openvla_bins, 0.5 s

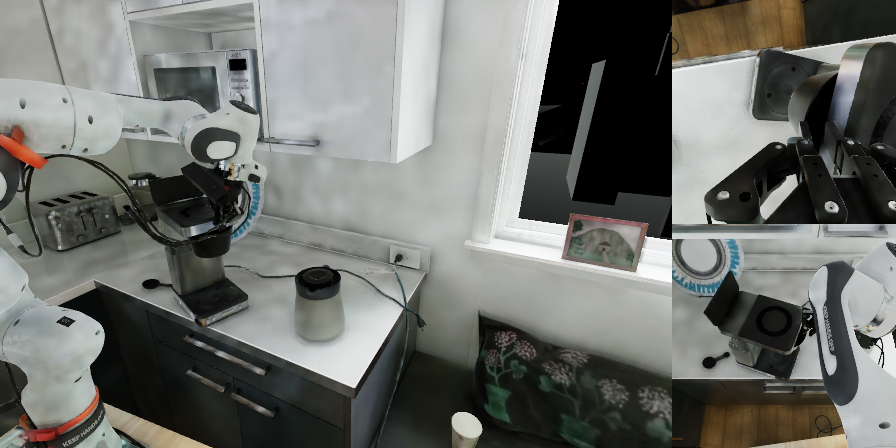R -326 -2 992, -34 78 53, -73 -57 37, 20. Camera 693, -1 -93 -37

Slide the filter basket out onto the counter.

128 138 133 128 128 128 59
